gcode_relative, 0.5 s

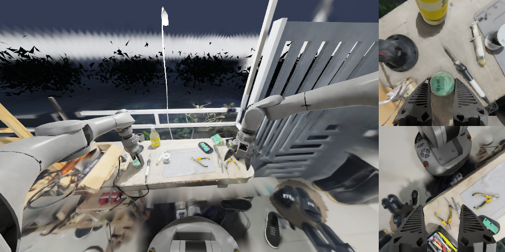R 458 -249 133, 0 0 -100, 50 86 0, 117. L 559 406 20, 0 -2 -100, -47 -88 2, 78. Base. Camera 45 27 666, 84 1 -54, 1 -100 0

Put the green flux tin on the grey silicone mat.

T1 G91 G1 X0.0 Y0.0 Z0.0 A0.0 B0.0 C0.0 S120.0
T2 G91 G1 X0.0 Y-0.6 Z0.0 A-0.1 B0.0 C-0.3 S70.4
